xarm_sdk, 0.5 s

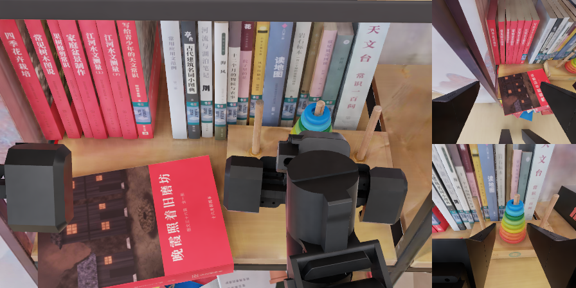R 466 -130 130, 93 -8 -35, -9 -100 0, 44. L 359 176 269, 75 0 -66, -1 -100 -2, 86. Camera 105 -26 650, 58 1 -81, 1 -100 0
right.set_servo_cartesian([465.8, -130.4, 130.0, 179.6, -69.3, -4.6])
right.set_gripper_position(439)
left.set_servo_cartesian([358.8, 176.2, 268.6, -178.7, -48.9, -1.8])
left.set_gripper_position(850)

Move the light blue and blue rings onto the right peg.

right.set_servo_cartesian([493.0, -140.5, 127.4, 180.8, -69.3, -5.8])
right.set_gripper_position(440)
left.set_servo_cartesian([359.0, 176.2, 268.5, -178.7, -48.8, -1.8])
